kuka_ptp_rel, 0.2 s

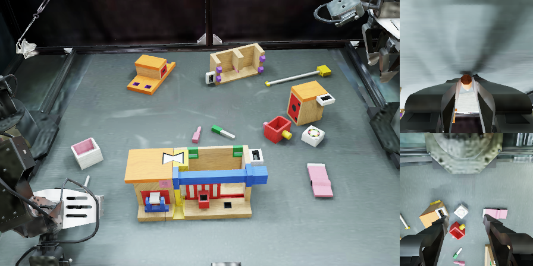R joints 0 -40 38 1 90 2, -4 -313 208, 0 0 -100, -100 1 0, 49. L joints -56 22 28 21 74 22, -157 267 16, 62 -1 -78, 1 100 0, 12. Camera -562 8 586, 72 3 -70, 1 -100 -3

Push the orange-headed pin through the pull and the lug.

R: GRIP(49.5)
L: PTP_REL {A1 -0.34, A2 -1.91, A3 -0.60, A4 0.35, A5 1.42, A6 0.64}
L: GRIP(0.0)
